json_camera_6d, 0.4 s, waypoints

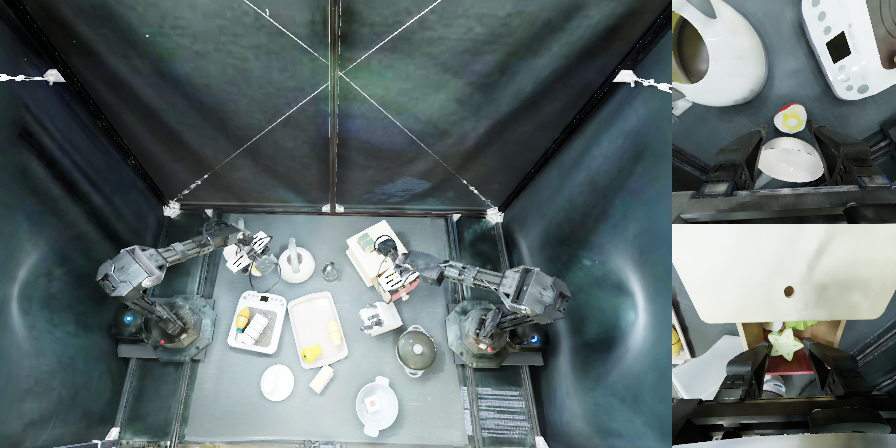R 197 194 1204, -3 41 91, 86 -45 23, 44. L -266 133 1261, 11 52 84, -66 68 -33, 60. Camera 1237, 1 -44 -90
{"right": {"position": [0.197, 0.194, 1.204], "rotation": [-0.507, -0.792, 0.341, 0.861, -0.450, 0.235], "gripper": 0.044}, "left": {"position": [-0.266, 0.133, 1.261], "rotation": [0.744, 0.519, -0.421, -0.658, 0.677, -0.330], "gripper": 0.060}}

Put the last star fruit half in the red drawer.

{"right": {"position": [0.197, 0.194, 1.204], "rotation": [-0.507, -0.791, 0.342, 0.861, -0.451, 0.234], "gripper": 0.000}, "left": {"position": [-0.265, 0.146, 1.272], "rotation": [0.740, 0.520, -0.428, -0.665, 0.664, -0.343], "gripper": 0.061}}
